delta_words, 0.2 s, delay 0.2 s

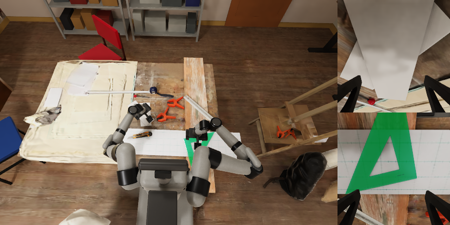R 185 1153 496, 0 100 -1, -100 0 5, 89. L -197 1259 751, -12 96 26, -74 9 -67, 89. Camera 1304, 1 86 52, 100 -1 0

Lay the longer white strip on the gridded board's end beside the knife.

L down 4 tipaway 0
